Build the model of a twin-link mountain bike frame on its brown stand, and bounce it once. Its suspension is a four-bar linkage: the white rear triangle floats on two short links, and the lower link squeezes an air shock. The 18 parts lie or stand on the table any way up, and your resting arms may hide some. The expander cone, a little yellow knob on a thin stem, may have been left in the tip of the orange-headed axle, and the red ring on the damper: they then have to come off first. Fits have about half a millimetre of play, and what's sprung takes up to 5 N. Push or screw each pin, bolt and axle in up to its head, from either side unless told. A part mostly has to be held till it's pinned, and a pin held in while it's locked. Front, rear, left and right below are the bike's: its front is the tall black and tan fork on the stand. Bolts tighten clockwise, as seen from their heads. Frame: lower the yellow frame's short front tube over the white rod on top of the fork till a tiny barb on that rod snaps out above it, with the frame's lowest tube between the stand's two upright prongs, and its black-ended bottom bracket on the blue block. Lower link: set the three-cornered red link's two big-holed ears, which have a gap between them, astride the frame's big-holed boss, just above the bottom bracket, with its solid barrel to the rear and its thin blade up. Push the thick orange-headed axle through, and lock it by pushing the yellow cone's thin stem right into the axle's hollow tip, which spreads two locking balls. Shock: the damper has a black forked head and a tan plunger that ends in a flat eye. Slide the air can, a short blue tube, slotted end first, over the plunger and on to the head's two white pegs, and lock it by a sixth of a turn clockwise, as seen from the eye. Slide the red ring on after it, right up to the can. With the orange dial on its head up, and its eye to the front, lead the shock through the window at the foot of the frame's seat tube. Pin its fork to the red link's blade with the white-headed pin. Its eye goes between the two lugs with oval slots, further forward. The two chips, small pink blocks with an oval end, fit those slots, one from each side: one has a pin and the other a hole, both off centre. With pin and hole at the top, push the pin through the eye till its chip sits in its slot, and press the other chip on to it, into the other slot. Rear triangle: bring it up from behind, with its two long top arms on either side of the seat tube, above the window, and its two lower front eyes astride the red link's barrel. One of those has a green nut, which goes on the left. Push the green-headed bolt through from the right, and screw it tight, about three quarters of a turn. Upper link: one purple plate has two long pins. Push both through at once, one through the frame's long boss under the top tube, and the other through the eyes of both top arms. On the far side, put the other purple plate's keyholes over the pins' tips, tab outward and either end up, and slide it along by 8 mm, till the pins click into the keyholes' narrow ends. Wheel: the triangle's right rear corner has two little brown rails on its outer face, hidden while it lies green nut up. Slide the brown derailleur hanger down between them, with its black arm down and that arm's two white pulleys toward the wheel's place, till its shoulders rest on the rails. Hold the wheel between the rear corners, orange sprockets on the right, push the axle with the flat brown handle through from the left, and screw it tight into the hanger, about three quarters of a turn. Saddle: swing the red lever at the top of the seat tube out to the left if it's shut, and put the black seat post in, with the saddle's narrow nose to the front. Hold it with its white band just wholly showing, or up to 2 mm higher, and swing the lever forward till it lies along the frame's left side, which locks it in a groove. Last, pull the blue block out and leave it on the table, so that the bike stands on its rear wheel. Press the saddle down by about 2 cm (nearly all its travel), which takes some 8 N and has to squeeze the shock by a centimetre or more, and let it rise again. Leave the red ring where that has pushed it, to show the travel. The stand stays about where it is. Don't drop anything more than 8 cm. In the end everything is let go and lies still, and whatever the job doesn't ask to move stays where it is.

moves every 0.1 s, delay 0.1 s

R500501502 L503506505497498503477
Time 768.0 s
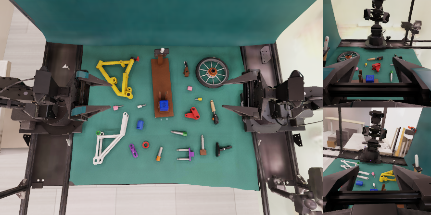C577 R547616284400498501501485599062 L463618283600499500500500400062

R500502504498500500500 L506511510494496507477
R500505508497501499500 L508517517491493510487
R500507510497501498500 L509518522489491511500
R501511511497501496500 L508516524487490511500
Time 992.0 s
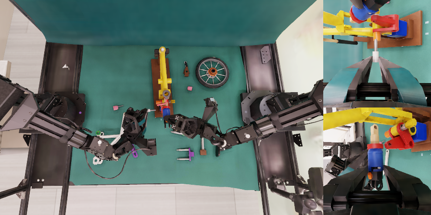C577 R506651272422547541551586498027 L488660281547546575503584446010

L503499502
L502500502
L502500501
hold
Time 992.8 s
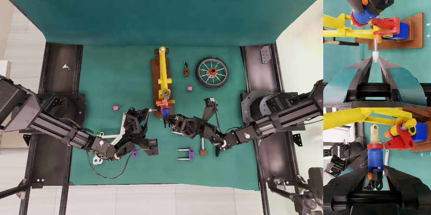C577 R506651272422547541551586498027 L489660281547545576503585448010

R500500500498499501490
R499499499497499503490
R499499503497499503490
R500498507
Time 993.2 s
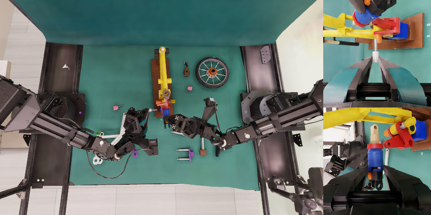C577 R506652271421547540550587497027 L489660281547545576503585448010

R500497506
R500496507
R500496507
R500497506
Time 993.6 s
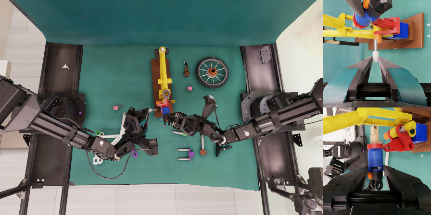C577 R506652274421547539549587497027 L489660281547545576503585448010

R500497507
R500496507
R500497506
R500497507
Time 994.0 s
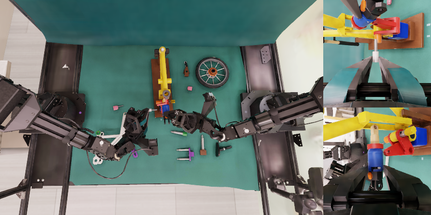C577 R505652276421546539549587497027 L489660281547545576503585448010

R500497507
R500497506
R500497505
R500496503
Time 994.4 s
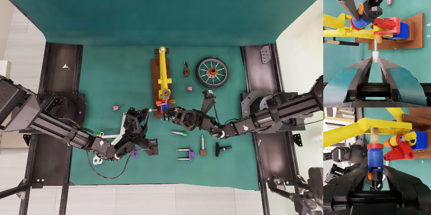C577 R505652278421546539549587497027 L489660281547545576503585448010

R500496502
R500497502
R501497502
R501497502
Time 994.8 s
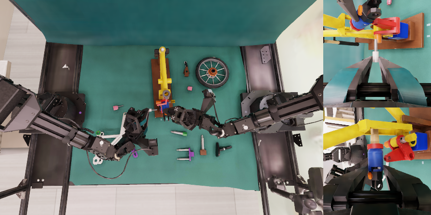C577 R505652279420546539549587497027 L489660281547545576503585448010

R501496501
R500497500
R500497500
hold
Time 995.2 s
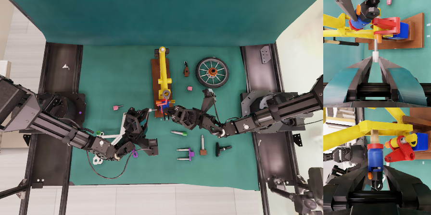C577 R505652279420546539549587497027 L489660281547545576503585448010

hold
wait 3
R500501503
R500501505500500499490
R500501508
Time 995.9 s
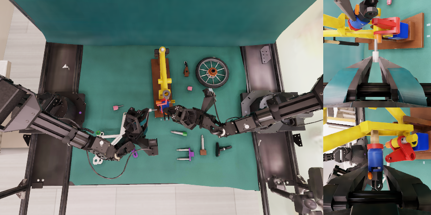C577 R505652279420546539549587496027 L489660281547545576503585448010

R499501508
R500501508
R500500508
R499500508
